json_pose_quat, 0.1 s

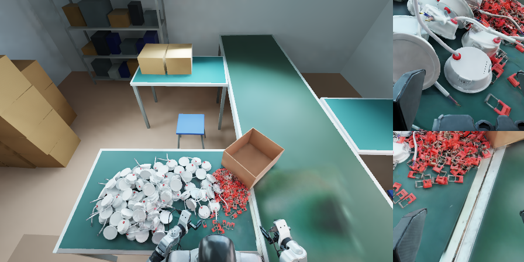R 170 -271 158, 72 31 -62, 38 -92 -1, 80. L 221 86 72, 68 -60 -42, -57 -80 20, 80. Camera -41 54 1085, 65 4 -76, 4 -100 -1
{"right": {"position": [0.170, -0.271, 0.158], "rotation": [0.091, -0.883, -0.172, -0.427], "gripper": 0.080}, "left": {"position": [0.221, 0.086, 0.072], "rotation": [0.243, 0.816, -0.208, 0.481], "gripper": 0.080}}

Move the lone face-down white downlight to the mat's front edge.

{"left": {"position": [0.222, 0.085, 0.075], "rotation": [0.242, 0.814, -0.209, 0.484]}}
